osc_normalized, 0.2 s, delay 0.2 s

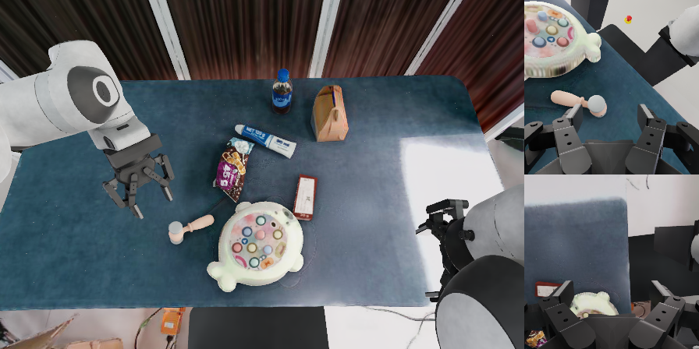R 335 -251 310, 0 1 -100, -100 3 0, 85. L 460 249 164, -57 -26 -78, -69 67 29, 62. Camera 263 -7 767, 42 3 -91, 4 -100 -1

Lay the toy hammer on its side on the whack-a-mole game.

[0.000, 0.000, 0.000, 0.000, 0.000, 0.000, -1.00, 0.064, -0.006, -0.091, -0.074, 0.070, -0.082, -0.46]
